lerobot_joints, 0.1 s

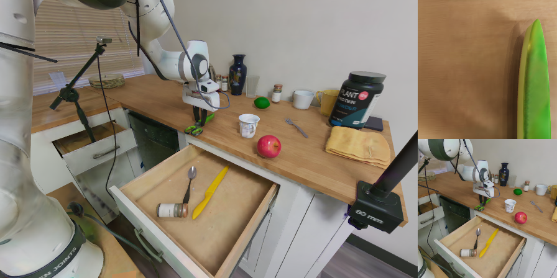R joints -10 23 22 -110 -14 132 68, 610 116 14, 0 0 -100, -5 -100 1, 20. Camera 72 -375 376, 66 54 -53, 63 -78 -1
{"j1.pos": -9.7, "j2.pos": 22.7, "j3.pos": 22.1, "j4.pos": -109.5, "j5.pos": -13.5, "j6.pos": 131.5, "j7.pos": 67.9, "grip.pos": 25}

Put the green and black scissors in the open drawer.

{"j1.pos": -10.9, "j2.pos": 18.8, "j3.pos": 23.1, "j4.pos": -109.3, "j5.pos": -11.3, "j6.pos": 127.8, "j7.pos": 65.9, "grip.pos": 14}
